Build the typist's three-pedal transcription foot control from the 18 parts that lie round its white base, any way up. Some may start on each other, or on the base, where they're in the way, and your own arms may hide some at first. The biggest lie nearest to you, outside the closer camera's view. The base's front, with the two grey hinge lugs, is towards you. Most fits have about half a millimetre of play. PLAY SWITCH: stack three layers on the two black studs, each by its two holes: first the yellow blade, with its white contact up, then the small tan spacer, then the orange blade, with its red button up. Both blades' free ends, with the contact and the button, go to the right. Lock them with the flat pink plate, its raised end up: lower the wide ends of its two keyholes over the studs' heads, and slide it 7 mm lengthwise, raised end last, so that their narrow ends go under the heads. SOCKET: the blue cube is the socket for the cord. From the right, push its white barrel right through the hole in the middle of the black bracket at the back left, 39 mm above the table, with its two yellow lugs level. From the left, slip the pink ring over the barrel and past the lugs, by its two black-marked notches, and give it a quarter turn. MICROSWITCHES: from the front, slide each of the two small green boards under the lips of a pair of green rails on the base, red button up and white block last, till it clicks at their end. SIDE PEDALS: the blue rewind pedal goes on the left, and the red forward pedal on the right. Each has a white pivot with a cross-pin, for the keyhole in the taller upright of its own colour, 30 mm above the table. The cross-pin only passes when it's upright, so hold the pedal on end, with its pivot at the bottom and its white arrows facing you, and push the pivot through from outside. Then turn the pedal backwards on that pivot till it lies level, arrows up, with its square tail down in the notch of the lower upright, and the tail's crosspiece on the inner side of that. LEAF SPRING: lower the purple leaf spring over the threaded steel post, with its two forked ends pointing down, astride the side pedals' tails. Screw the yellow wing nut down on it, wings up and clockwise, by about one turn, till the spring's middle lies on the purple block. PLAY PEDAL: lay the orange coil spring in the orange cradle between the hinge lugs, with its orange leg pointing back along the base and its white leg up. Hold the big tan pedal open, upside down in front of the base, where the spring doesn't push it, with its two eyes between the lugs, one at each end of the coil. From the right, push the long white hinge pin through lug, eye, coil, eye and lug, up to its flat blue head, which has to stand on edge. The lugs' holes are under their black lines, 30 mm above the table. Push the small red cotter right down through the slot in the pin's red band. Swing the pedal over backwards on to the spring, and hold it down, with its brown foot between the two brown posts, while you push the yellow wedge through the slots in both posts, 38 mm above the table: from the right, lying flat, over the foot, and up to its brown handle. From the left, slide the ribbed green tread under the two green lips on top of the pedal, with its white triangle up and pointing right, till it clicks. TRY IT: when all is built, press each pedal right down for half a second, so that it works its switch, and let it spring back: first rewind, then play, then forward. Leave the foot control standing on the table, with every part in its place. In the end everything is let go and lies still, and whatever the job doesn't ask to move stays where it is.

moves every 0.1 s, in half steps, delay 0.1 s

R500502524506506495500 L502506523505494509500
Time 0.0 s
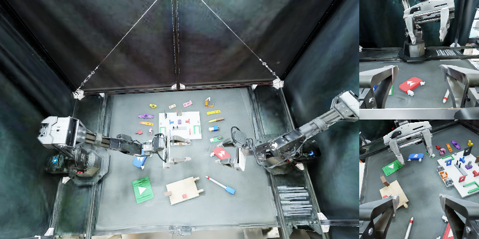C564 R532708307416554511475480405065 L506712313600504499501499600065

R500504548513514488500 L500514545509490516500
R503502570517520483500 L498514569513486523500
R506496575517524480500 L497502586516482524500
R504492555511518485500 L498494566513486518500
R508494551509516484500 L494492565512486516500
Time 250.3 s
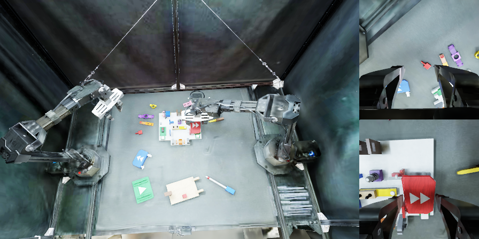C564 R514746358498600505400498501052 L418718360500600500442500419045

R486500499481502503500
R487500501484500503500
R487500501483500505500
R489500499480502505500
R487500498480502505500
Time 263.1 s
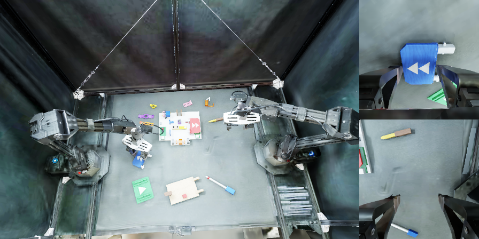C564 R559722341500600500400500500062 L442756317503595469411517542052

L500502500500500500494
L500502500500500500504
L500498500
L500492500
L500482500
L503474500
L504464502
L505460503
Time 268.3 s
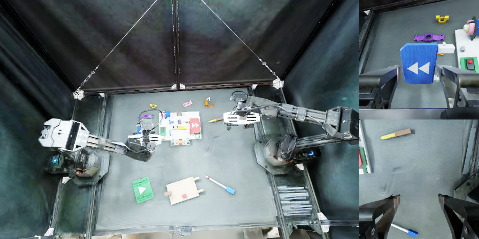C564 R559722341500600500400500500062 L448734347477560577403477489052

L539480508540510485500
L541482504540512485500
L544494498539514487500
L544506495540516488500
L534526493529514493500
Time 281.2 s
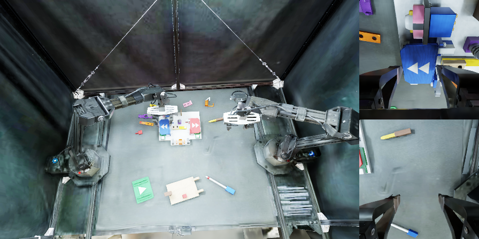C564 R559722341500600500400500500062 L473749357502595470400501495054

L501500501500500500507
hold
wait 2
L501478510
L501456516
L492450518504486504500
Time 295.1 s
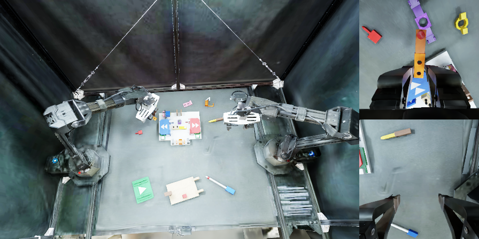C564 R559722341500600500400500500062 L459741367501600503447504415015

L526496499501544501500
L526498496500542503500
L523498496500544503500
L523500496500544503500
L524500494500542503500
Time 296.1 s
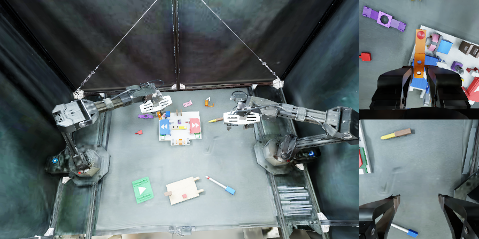C564 R559722341500600500400500500062 L468737367503600503405503469015

L523502493501542501500
L524500494501544501500
L523500496501544501500
L523500496500544503500
L523500496501542501500
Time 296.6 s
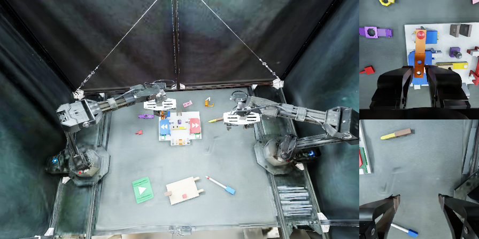C564 R559722341500600500400500500062 L472735366503600503400503503015

L523500493501542501500
L524500494501544501500
L524500494501544501500
L524498494501544501500
L524498494501542501500
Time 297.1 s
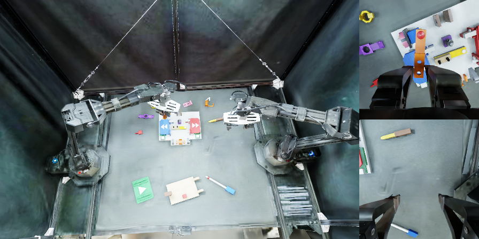C564 R559722341500600500400500500062 L476734366503600503407501537015

L523498493501542501500
L525500491500542500500
L523500493500544500500
L523500493501544501500
L523502493501542501500
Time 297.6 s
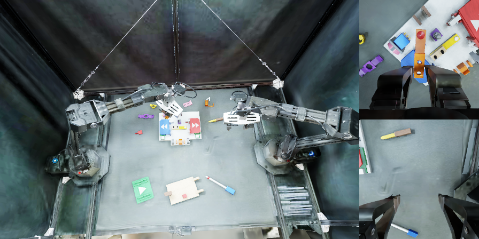C564 R559722341500600500400500500062 L479733365503600502425501566015

L525500491501542501500
L522502491501544501500
L522504491501544501500
L520506490500544503500
L520506490500542503500
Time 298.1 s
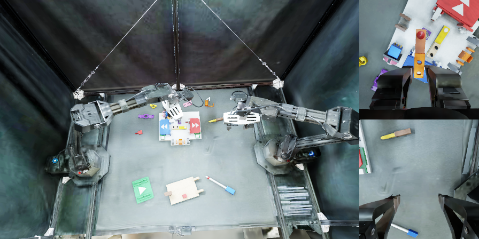C564 R559722341500600500400500500062 L483732364502600502452499588015

L519510488498542504500
L518512487498542504500
L517524483498542504500
L515534481497538503500
L515528484499526501500
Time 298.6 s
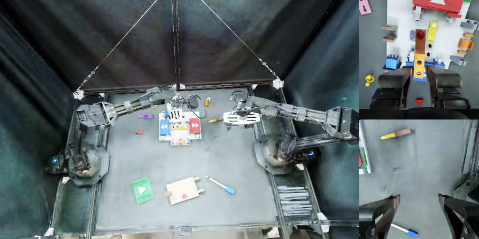C564 R559722341500600500400500500062 L485734362499600500484499599015

L511528488499512501500
L506530489
L506530489
L503528489
L503526489499504501500
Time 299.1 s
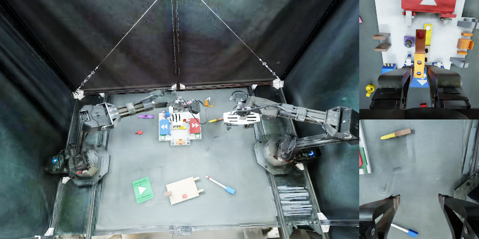C564 R559722341500600500400500500062 L487738360498600500492500600015

L503526489
L503526489
L502524490
L502518490
L500514492
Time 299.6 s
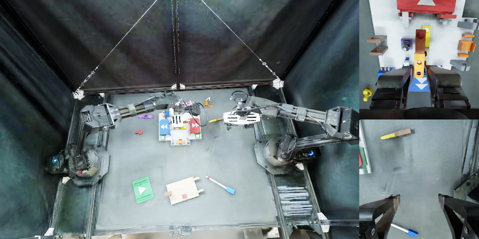C564 R559722341500600500400500500062 L487742360498600500493500600015

L502514493
L502510493
L502508493
L500506494
L500508494
L502506496
L502506496
L502506496
L502506496
L502506496
L500506497
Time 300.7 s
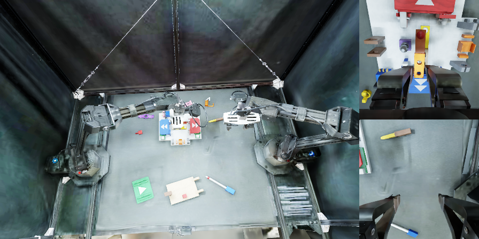C564 R559722341500600500400500500062 L487743359498600500494500600015

hold
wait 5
L502502496
L503506492
L502510490
L500514492
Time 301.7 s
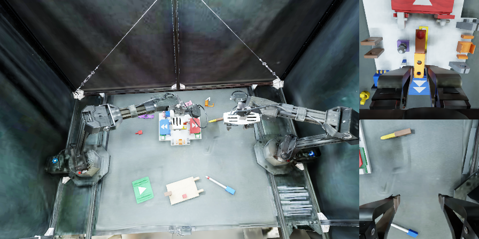C564 R559722341500600500400500500062 L487744358498600500494500600015

L500514494
L500512497
L500510497
L500510500
L500510500
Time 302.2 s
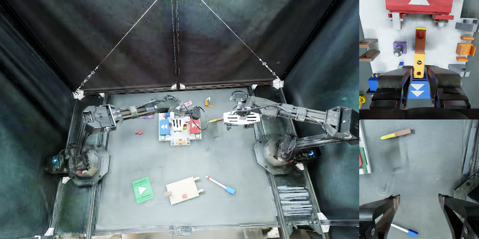C564 R559722341500600500400500500062 L488746357498600500494500600015

L500508500
L499508499
L500508500
L500510500
L500510500
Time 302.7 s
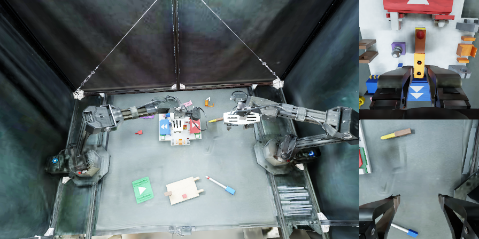C564 R559722341500600500400500500062 L487748357498600499494500600015

L501512501
L501512501
L501508501
L501508501
L500508503
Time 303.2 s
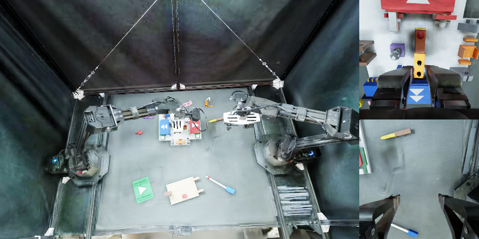C564 R559722341500600500400500500062 L487750357498600499494500600015

L500500500
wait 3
L501500499500500500514
L500500500500500500511
L500500500500500500506
hold
hold
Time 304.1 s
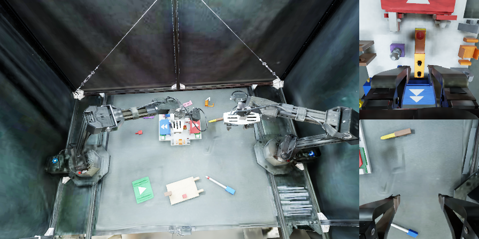C564 R559722341500600500400500500062 L487750357498600500494500600026

hold
R480498510497510503500 L501478499
R458496522496520504500 L503454500
R440494535495530507494 L491432508
R432494542495532507494 L481416517
R437494540495530507488 L476414521502500493500
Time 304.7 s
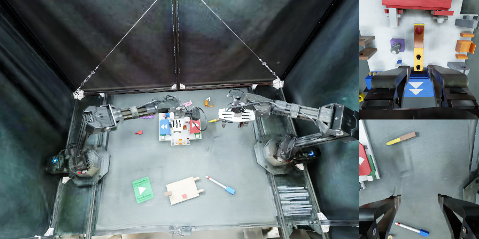C564 R552722344499600497401499512059 L486745357495600498494501600026

R438496542495528507491 L464418532502500493500
R438498545495530507495 L448428538
R438498545497528505500 L440434538
R439502546497528505500 L431440534
R441502548495530507500 L427444530
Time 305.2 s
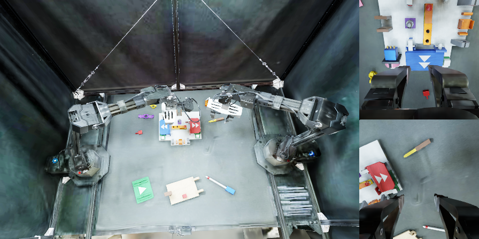C564 R539722353495600494406497534048 L477732362497600498495501600026

R442504549495530507500 L429446529
R445506552495530507500 L426450526
R446508554495530507500 L422452521
R449508554497530508500 L424454520
R449510557497530508500 L421458517
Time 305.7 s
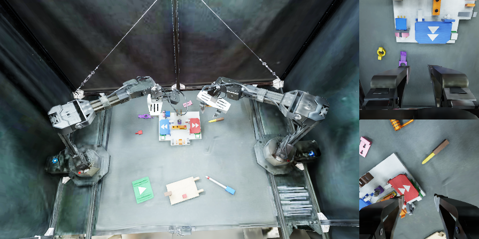C564 R528726363491599491416497554048 L462723366498600499495501600026

R450512558497530508500 L417460512
R454514557495528507500 L419462508500498497500
R456514558495530507500 L418466504
R456516558495530507500 L416468502
R457516560495530507500 L416472500
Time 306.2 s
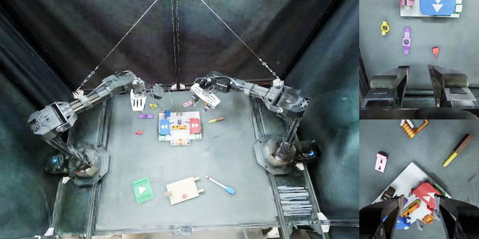C564 R518731375486598490430497571048 L445715368499600499494501600026

R460518560495528507500 L418476493
R462520563497530508500 L417478488
R464520562497528508500 L419482487
R471522561497528508500 L419490484
R476522554497524508500 L425500482
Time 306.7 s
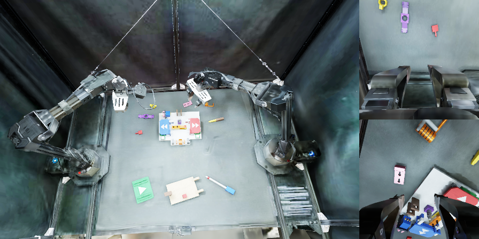C564 R510739387481597488447500585048 L428710365500600499494501600026

R479518546498520507500 L433504482
R484508536500514506500 L450506489
R490504525501510504500 L466516492
R493502517501506504500 L478526496
R495500515501504504500 L485530498
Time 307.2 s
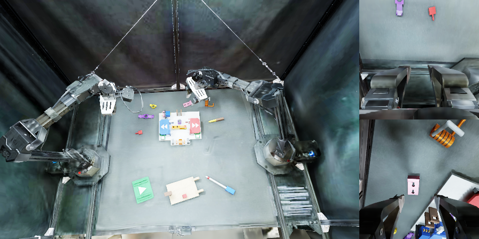C564 R508747395478597488457501590048 L417711361500600499494501600026

R496498514501504504500 L487526501500500500500
R495492512 L490522501
R497492511503502506500 L494520503
R498492510 L494520503
R499492511 L494520503
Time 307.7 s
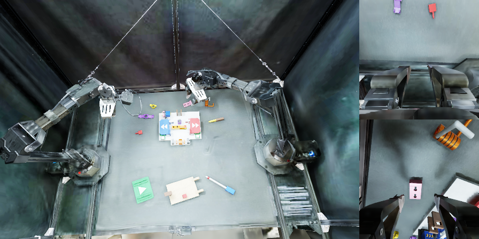C564 R507749396477597488458501591048 L415715361500600500494500600026

R502496509 L496520504
R501494504 L496514504
R503490503 L496510504
R503490503 L496506504
R503488503 L496506504
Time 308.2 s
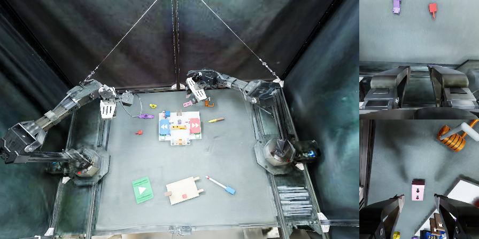C564 R507750397477597488458501591048 L415717361500600500494500600026

R501488501 L496506504
R503488503 L496506504
R501490501 L496506504
R501488501 L496506504
R501488501 L497506503
R501488501 L496506504
R500488500 L496506501
R500488500 L497506503
R501488501 L496506504
R500486503 L496506504
R500488503 L497506503
R498486504 L496504504
R497486503 L497504503
R497486503 L496506504
R497486503 L496504504
R497486503 L497504503
R499490501 L496504504
R499492501 L496504504
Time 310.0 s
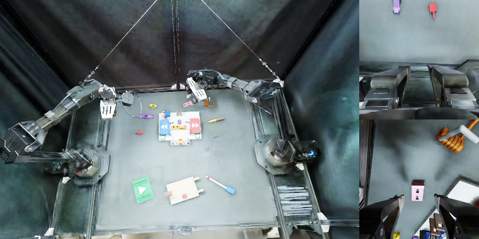C564 R508750397476596489459501591048 L415717361500600500494500600026

R499494501 L497506503
L496504504
L496504504
R503502503 L496506504
R504506504501502499500 L497504503
R505512506 L497504503
R507516505499502499500 L496504504
R508518503 L496504504
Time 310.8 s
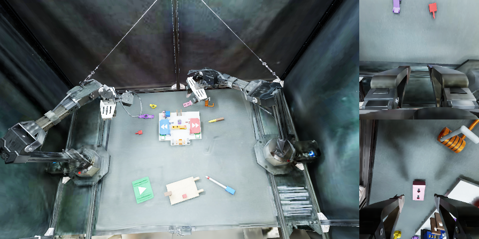C564 R508750397476596489459500591048 L415717361500600500494500600026

R508522503 L496506504
R506526500 L496506504
R506532497 L497504503
R506536497 L497504503
R506536497 L496506504
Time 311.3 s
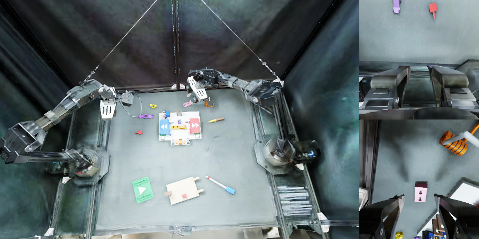C564 R508750399475596490459499591048 L415717361500600500494500600026

R507538496496498496500 L496504504
R506540495496498496500 L497506503
R507536496 L496504504
R504532496 L496504504
R504532496 L496504504
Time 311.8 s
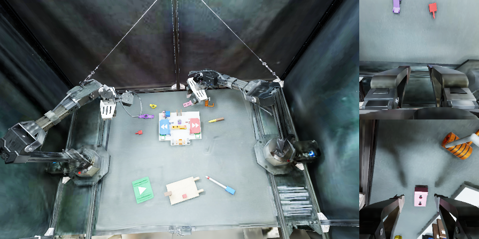C564 R508753399475596490459499591048 L415717361500600500494500600026

R507532496 L496504504
R506532495 L497504503
R506532495 L499506501
R506534495 L499504501
R507534496
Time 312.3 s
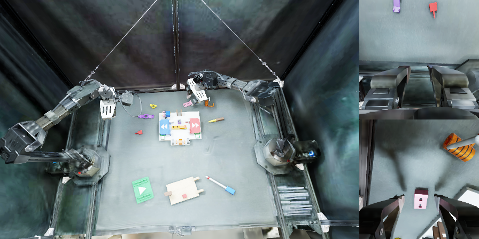C564 R508755399475596490459499591048 L415718361500600500494500600026

R506532495
R505530493 L499504501
R506526495 L499504501
R506526495
R506526495
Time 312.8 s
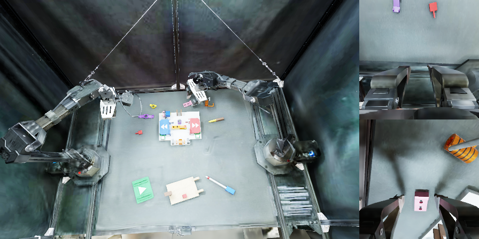C564 R508756399476596490459499591048 L415718361500600499494501600026

R504520496
R506518497
R504518496
R500500500500500500500
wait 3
R500504500
R501504499
R501504499500500500460
R501506499499500499460
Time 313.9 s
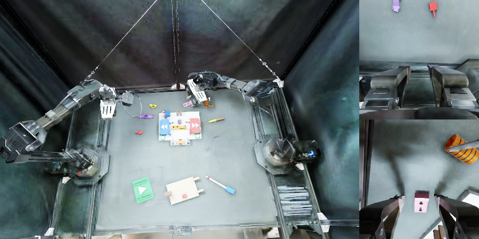C564 R508757399475596490459499591041 L415718361500600499494501600026

R500504497499500499466
R502504496499500499477
R501504499499500499477
R501504499499500499477
R501504499
R499504496
R501500499
R501494499
R501486499
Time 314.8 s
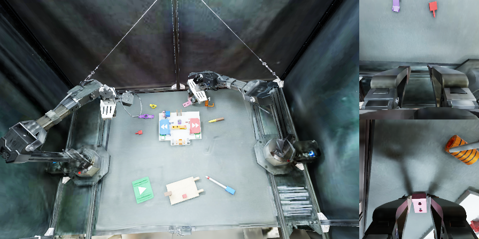C564 R508757399475596490459499591024 L415718361500600499494501600026

R499476499
R496462501
R493454504
R491448508504500504490
R488446508505500506490
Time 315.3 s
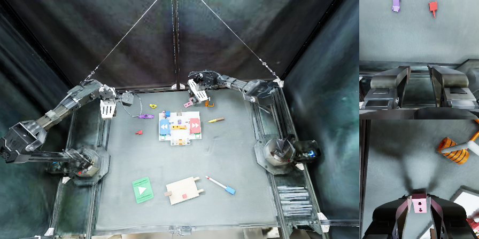C564 R510755398478597487459503591024 L415718361500600499494501600026

R491454508507500505490
R493460507505500503490
R490466507504502504490
R490470507504502504490
R490472507505502506490
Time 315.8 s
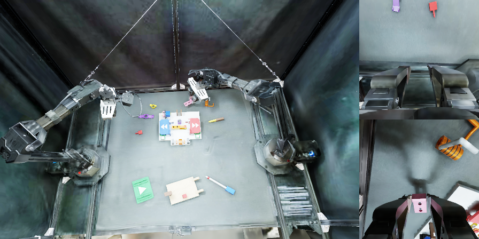C564 R510752398478597487458503591024 L415718361500600499494501600026

R490472507505500506490
R490472507504500504490
R491474505
R490476507504500504490
R490476507504500504490
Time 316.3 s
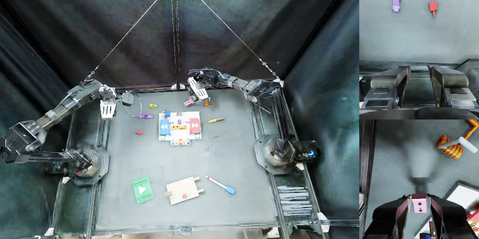C564 R510751398478597487458502591024 L415718361500600499494501600026

R490476507504500504490
R490476507504502504490
R491478505504502504490
R491478505504502504490
R490476507504500504490
R491476505504500504490
R491478505
R491478505504502504490
R491478505504502504490
R491478505504500504490
R491478505
R491478505
R493478507
R491478505
R491478505
R493480504
R494484503
R497492500
R497494500
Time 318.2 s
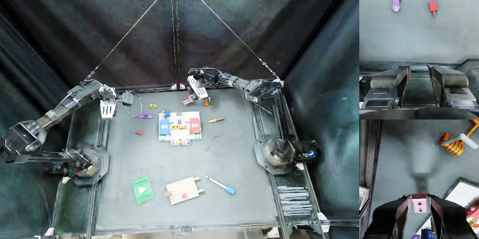C564 R509749399476596489458500591024 L415718361500600499494501600026

R497496500
R486480494503504503490
R475464487505508503490
R458446462507514505490
R448440442508516506490
R450450426505518503490
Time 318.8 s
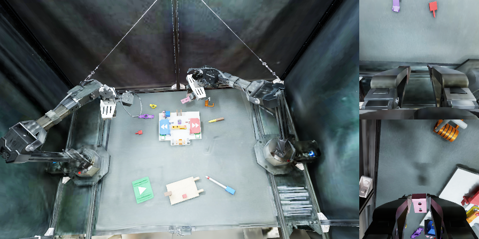C564 R505742396473596493466497594024 L415718361500600499494501600026

R462466421501518501490
R474480432500516500490
R480482432500516500490
R481484428499518499490
R483484430499516499490
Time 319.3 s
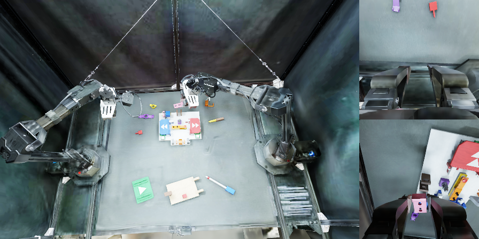C564 R496733381470595499481495598024 L415718361500600499494501600026

R489496421496514498490
R497504422495516497490
R501510426496516496490
R503526441497510494490
R505538455497506494490
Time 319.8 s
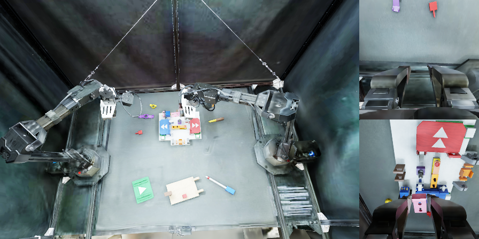C564 R493730365470595500494498600024 L415718361500600499494501600026

R510546469497504494490
R508540476497502494490
R507538483
R505538485
R506538486
